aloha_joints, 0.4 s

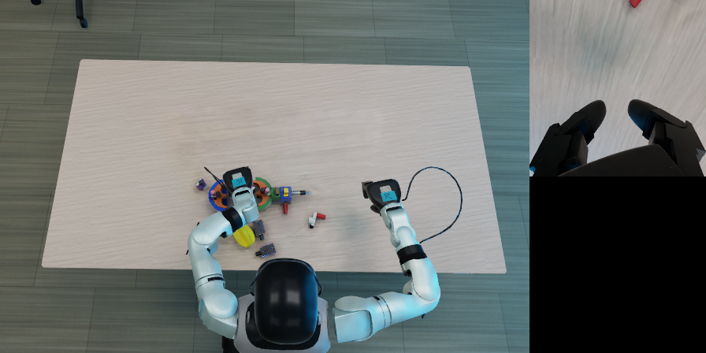R joints -37 -78 39 7 -16 0 2, 320 -264 147, 1 1 -100, 90 44 2, 24, tips -11 66 126, -10 97 124, -47 42 56. L joints -77 33 -80 20 -30 64 27, 371 110 79, 3 -16 -99, 100 10 1, 10, tips 9 71 124, 9 89 127, 46 40 54. Camera 59 57 1200, 30 0 -95, 3 -100 1
[-1.338, 0.581, -1.388, 0.341, -0.525, 1.117, 0.480, 0.11, 0.009, 0.071, 0.124, 0.009, 0.089, 0.127, 0.046, 0.040, 0.054, -0.645, -1.363, 0.686, 0.129, -0.275, 0.009, 0.031, 0.25, -0.011, 0.066, 0.126, -0.010, 0.097, 0.124, -0.047, 0.042, 0.056]

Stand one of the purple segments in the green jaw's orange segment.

[-1.344, 0.584, -1.386, 0.344, -0.521, 1.114, 0.483, 0.00, 0.009, 0.071, 0.124, 0.009, 0.089, 0.127, 0.046, 0.040, 0.054, -0.645, -1.363, 0.686, 0.129, -0.275, 0.009, 0.031, 0.30, -0.011, 0.067, 0.126, -0.010, 0.096, 0.123, -0.047, 0.042, 0.056]
